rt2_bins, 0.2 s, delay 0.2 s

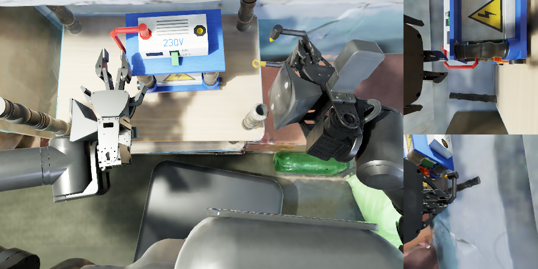R 440 -145 222, 92 5 -39, 0 -99 -13, 11. L 412 257 203, 100 9 2, -9 100 3, 31. Camera 168 55 730, 16 1 -99, 5 -100 0

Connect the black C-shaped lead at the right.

0 135 144 128 122 121 133 255 128 128 128 128 128 128 178
